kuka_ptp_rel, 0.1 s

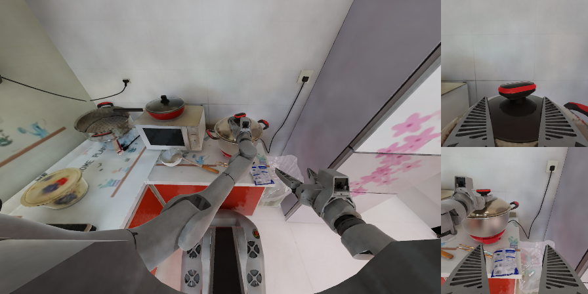R joints -144 5 10 -166 4 -25 6, 211 -277 274, 92 -4 -39, -3 -100 3, 119. L joints 51 -19 34 -64 3 2 37, 604 -100 286, 100 0 -5, 0 -100 -1, 106. Base. Camera -103 24 684, 75 -1 -66, 0 -100 1

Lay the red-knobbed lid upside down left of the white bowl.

L: PTP_REL {A1 -3.00, A2 1.02, A3 1.83, A4 2.77, A5 -3.34, A6 -1.32, A7 0.75}
L: GRIP(95.2)
